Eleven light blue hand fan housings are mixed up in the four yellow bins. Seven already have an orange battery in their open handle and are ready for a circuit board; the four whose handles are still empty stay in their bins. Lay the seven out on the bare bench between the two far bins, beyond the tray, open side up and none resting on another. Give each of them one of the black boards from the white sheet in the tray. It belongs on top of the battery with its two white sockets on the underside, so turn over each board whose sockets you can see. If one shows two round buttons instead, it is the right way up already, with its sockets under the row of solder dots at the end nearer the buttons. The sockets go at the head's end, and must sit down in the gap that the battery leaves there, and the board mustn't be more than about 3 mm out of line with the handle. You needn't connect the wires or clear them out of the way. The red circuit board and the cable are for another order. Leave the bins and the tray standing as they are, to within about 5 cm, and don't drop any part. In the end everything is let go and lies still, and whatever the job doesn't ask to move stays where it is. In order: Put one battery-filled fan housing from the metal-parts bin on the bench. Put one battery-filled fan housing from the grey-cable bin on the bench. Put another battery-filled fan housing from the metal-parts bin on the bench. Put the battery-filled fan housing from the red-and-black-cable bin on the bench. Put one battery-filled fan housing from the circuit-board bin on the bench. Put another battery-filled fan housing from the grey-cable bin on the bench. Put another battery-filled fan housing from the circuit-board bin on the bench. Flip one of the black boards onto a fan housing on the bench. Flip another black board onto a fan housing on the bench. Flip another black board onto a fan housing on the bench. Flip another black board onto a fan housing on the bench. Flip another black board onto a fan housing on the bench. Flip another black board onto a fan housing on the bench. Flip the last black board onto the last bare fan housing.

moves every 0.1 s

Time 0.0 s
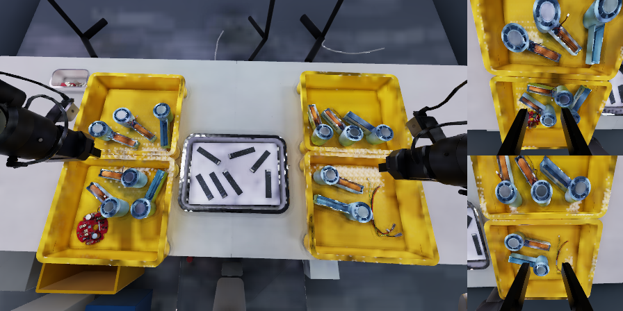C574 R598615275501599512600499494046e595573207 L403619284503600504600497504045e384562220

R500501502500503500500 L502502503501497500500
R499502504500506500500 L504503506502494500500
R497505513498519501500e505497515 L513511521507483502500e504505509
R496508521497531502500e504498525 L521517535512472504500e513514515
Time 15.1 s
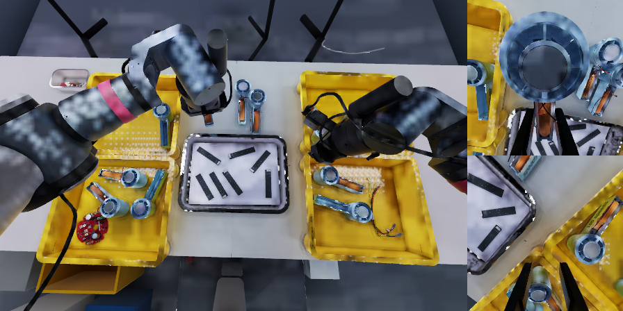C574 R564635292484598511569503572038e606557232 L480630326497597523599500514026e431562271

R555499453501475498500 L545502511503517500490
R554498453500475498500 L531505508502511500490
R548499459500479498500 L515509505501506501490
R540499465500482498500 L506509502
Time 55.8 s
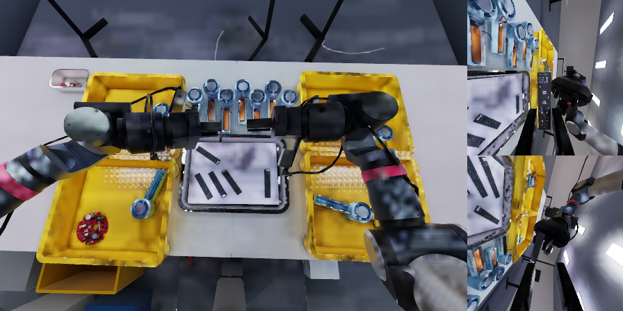C574 R506602297401517500484407467029e574583233 L490609300589540521540408503019e392565239

R506513492521496489500 L497522519503501526490e496467545
R507514492522495488500 L498520514503502523490e507481534
R505511495518496490500 L496520518503500523490
R507514493521492488500 L495528528504500533490
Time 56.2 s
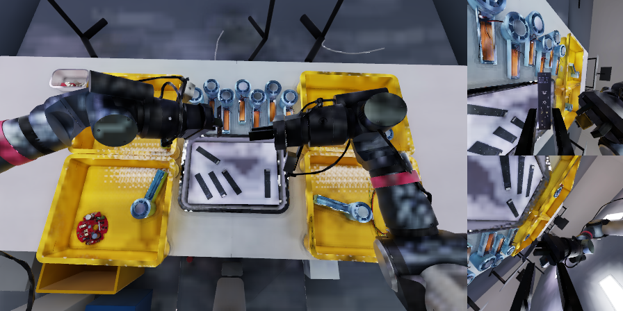C574 R508608294406533501474426438029e578582230 L488621308567571523572431501019e396556256

R510522490534486481500 L494539535504499544490
R512524488537481478500 L496537537505500545490
R511524487535478479500 L496536534504501542490
R511524487533475479500 L497526526503501531490
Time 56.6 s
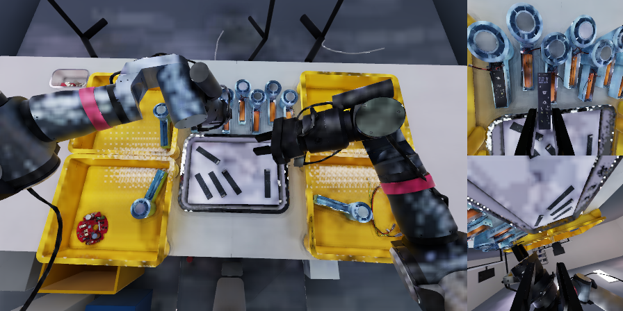C574 R513618290421561500483479404029e583580228 L485637321514595528599486499019e421558272

R511524487532473479500 L499516517502500520490e547505509
R511523488530470479500 L497508509501500510490e524505502
R511523487527468479500 L500503502
R511522488524466479500 L499499503
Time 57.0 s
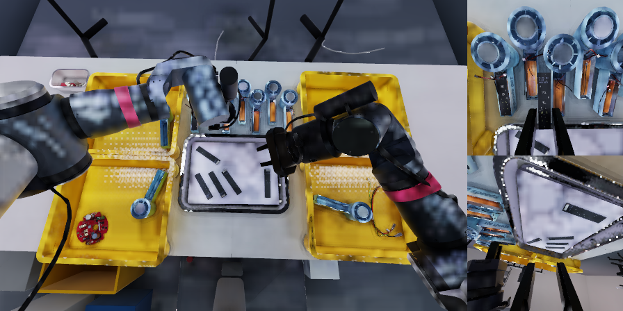C574 R518628285444583501530521407029e587577230 L484641324501596529600500499019e431559273

R511522488521464479500 L500499502
R511522488518462479500 L501499501
R511523488516461478500e495497516 L501499501
R511522488512459479500e491499517 L501499501
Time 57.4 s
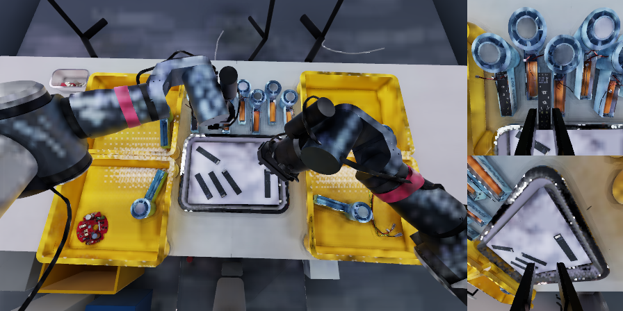C574 R523638280474597500582522447029e588574237 L484641324501596529600500499019e431559274

R509521487508459480500 L501499501
R508519491505466482500 L501499501
R506516491502471485500
R504509495501482491500
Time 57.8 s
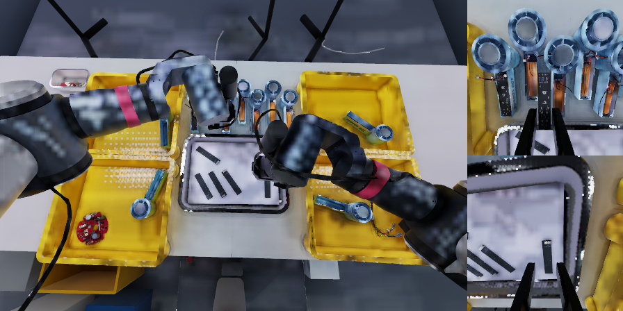C574 R527645276498600500600502493029e583574244 L484640325501596529600500499019e431559274

R502504498500492496500
R501502500
hold
hold
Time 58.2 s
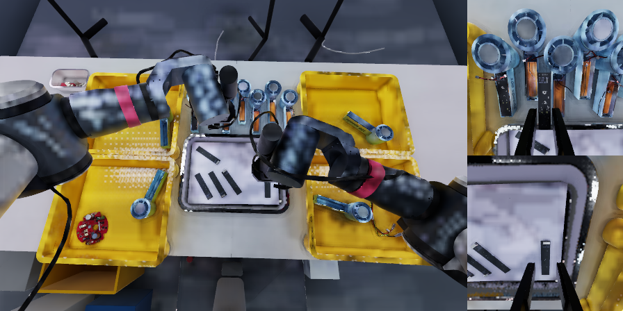C574 R527646276500600500600500497029e583574245 L484640325501596529600500499019e431559274

hold
L499502503
L497504505
L491509511
L487514517501500501490
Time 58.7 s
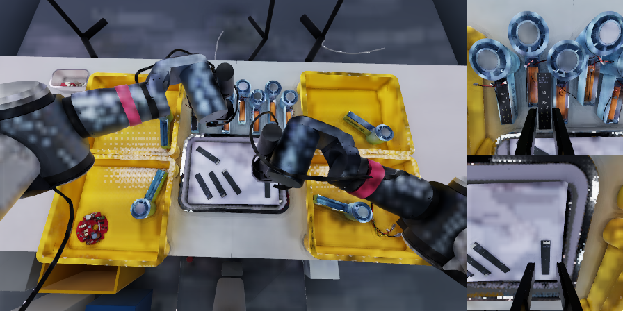C574 R527646276500600500600500497029e583574245 L482643328501595530600499498019e432560274

L486514517
L489512513
L493507508
L497503504
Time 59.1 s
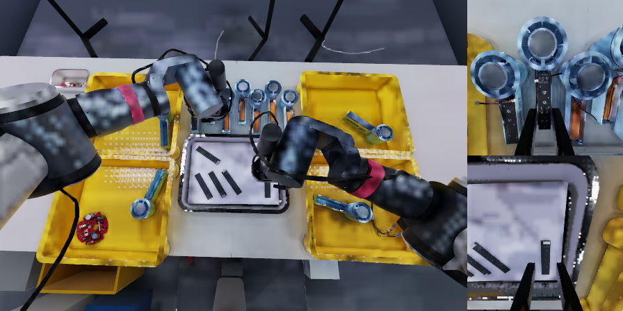C574 R527646276500600500600500497029e583574245 L478647333500595530600500498019e434560273

hold
hold
hold
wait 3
R500504499 L499501500
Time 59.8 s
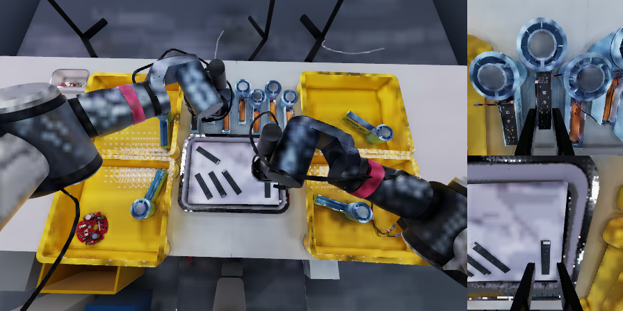C574 R527646276500600500600500497029e582574245 L478647333500595530600500498019e435560273

R500508498 L499502501
R500516498 L500503501
R500523498 L500502501
R500518498
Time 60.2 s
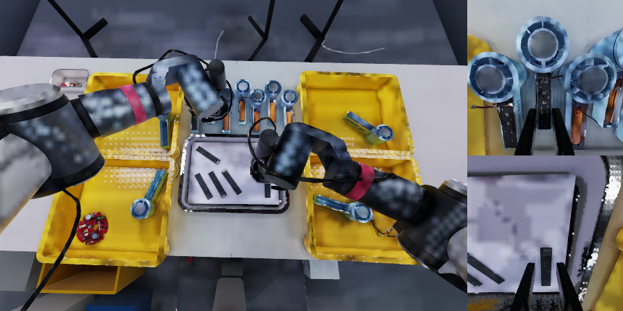C574 R527653276500600500600500498029e581575244 L478648334500595530600500498019e435560273

R500510498
R500505499 L500500500501500500514
R501504498 L500500500501500500510
R500502499500501500471 L500501499500500500506
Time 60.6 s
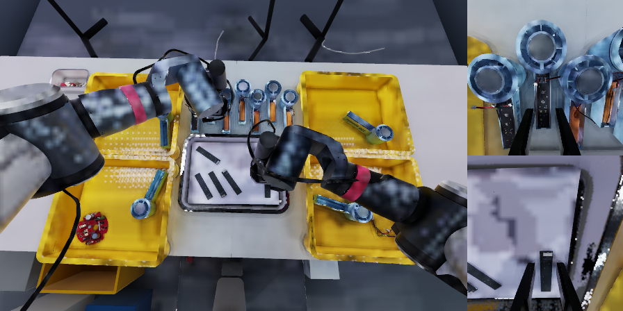C574 R527655276500600500600500498024e580576243 L479648334501595531600500498028e435560273

R500501499500501500471 L498502499
R501502498500501500483 L498502499
R501501498500501500483 L499501499
R501501498500501500483 L499501499
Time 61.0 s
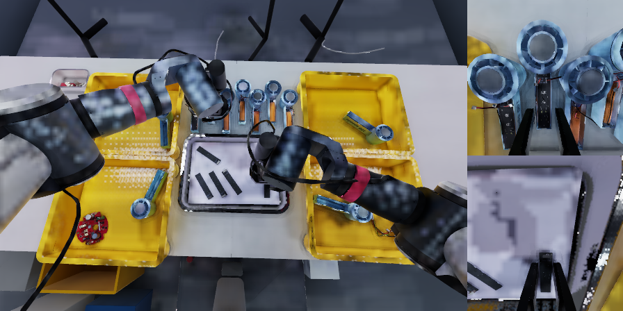C574 R527655276500600501600500498019e580576243 L479648334500595531600500499028e435560273

R501501498 L499498498
R501501498 L499494497
R501500498 L499486494500500498500
R501500498 L499479492500500496500
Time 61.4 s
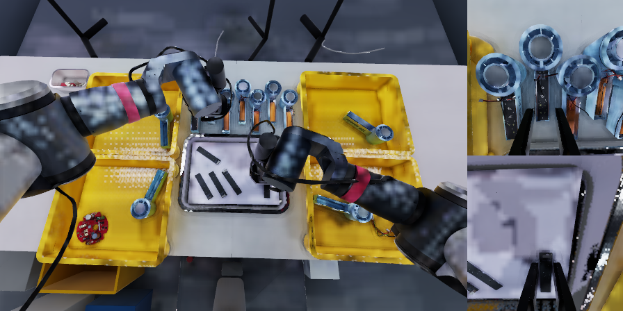C574 R526655276500600501600500497019e581576243 L479643333503595531600498499028e429559273

R501492500499500501490 L502473481498501484500
R500483500499500502490 L507469471497501472500
R492473508500500513490 L506463462496500462500
R484466514501501523490 L510457455496501455500
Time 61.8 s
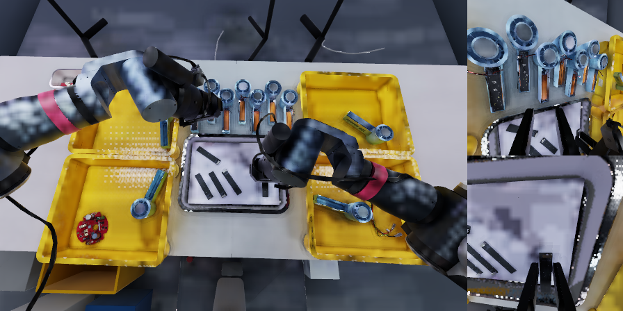C574 R523646277486599500599514498019e585573242 L484628320547584526588452498028e406558264

R478456521501501534490 L507458454496502456500e445504447
R485472513500500523490 L502476472497501474500e472506465
R487469517501502525490e512497486 L502482477496500478500
R486477509500500520490e506501487 L505478480498500478500
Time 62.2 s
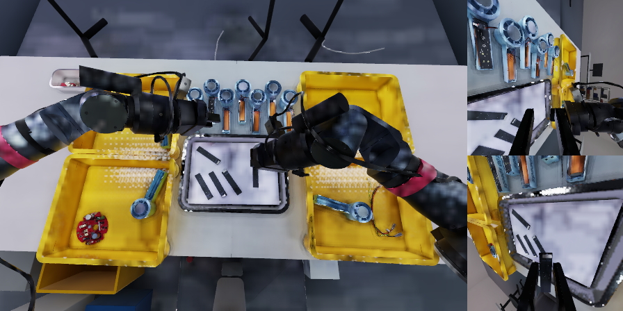C574 R515632283448585500585552498019e593570238 L487615307580557521558419498028e393561248

R487469519501502525490 L503477473496500474500
R486476510500499521490 L504478479499501478500
R485468518500502526490 L504473471497501470500e514534452
R471451521500500541490 L505468469498502467500
